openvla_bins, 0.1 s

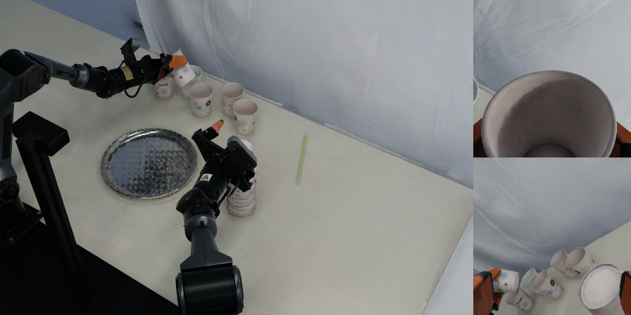R -8 -34 1317, 30 -59 75, 65 70 29, 91. L -166 -250 1645, 79 -29 54, 50 -19 -84, 67. Camera 1215, 0 -69 -72

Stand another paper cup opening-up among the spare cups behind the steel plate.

128 134 130 123 134 117 235 126 129 133 136 119 136 155
